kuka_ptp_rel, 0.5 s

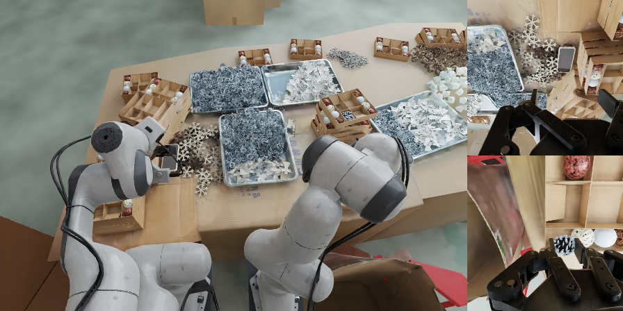R joints -32 15 -19 -137 8 150 39, 311 -562 66, 0 0 -100, 99 -13 0, 33. L joints 3 -63 9 -161 3 125 5, 342 234 388, 46 -1 -89, -3 100 -3, 88. Camera -154 -38 1142, 54 2 -84, 0 -100 -2

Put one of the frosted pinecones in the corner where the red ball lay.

R: PTP_REL {A1 -0.45, A2 1.76, A3 0.67, A4 -0.09, A5 1.31, A6 1.74, A7 -0.95}
R: GRIP(0.4)
